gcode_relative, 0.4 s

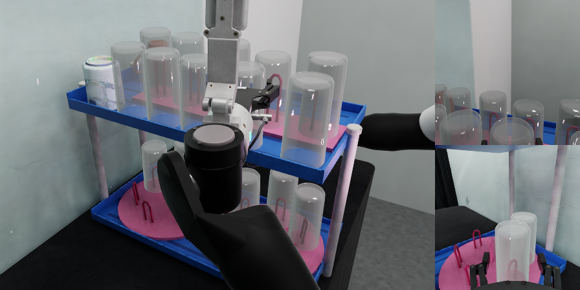R 627 -150 137, 64 76 1, 76 -64 0, 71. L 420 70 418, 34 -94 -1, -94 -34 0, 71. Camera 165 589 631, 44 -75 -49, -86 -50 0

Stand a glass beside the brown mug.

T1 G91 G1 X13.2 Y15.0 Z0.3 A0.0 B0.1 C-0.5 S71.4
T2 G91 G1 X-11.1 Y38.4 Z2.6 A0.1 B-0.1 C0.1 S71.5
